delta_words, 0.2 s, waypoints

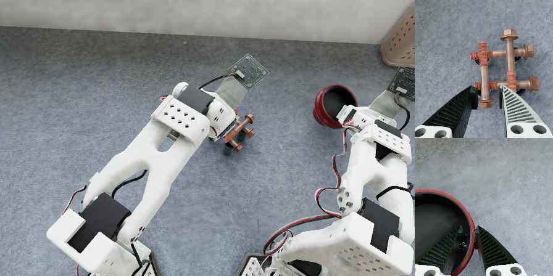R 291 383 207, 38 74 56, 83 -2 -55, 3. L 35 360 186, 23 91 35, 68 11 -72, 17. Camera 451, 2 91 40, 100 -2 0

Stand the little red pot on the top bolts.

R left 36 up 15 away 4 ccw 5 close 3 L left 24 down 7 near 35 tipaway 6 tipright 4 open 13
